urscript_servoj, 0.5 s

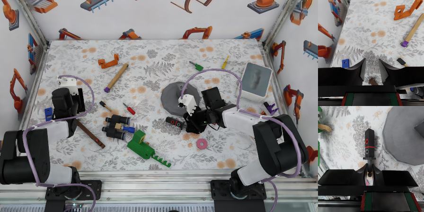R joints 22 86 37 -12 -31 -28, 250 -136 22, 21 62 -76, 86 -48 -15, 14. L joints 3 80 24 28 -7 5, 358 350 64, 87 18 -47, 15 -98 -10, 42. Camera -177 -3 948, 50 -1 -87, 0 -100 1
servoj([0.3755, 1.5089, 0.6540, -0.2088, -0.5337, -0.4862]) # right
rq_move(216) # right
servoj([0.0609, 1.3999, 0.4194, 0.4943, -0.1267, 0.0896]) # left
rq_move(140) # left

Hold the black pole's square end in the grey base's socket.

servoj([0.4828, 1.4835, 0.9147, -0.5301, -0.2900, -0.6822]) # right
rq_move(255) # right
servoj([0.0288, 1.3300, 0.5817, 0.0845, -0.0335, 0.4666]) # left
rq_move(141) # left
